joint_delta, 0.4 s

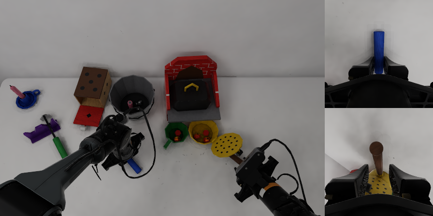R joints 9 88 -18 -12 -19 -31, 298 -237 65, 65 16 -75, -64 64 -42, 33. L joints -26 121 -76 -2 48 -69, 340 113 17, 0 0 -100, -67 74 0, 18. Camera 143 -3 776, 44 0 -90, 0 -100 0

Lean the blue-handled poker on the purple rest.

R500500500500500500501 L501458476502566498482
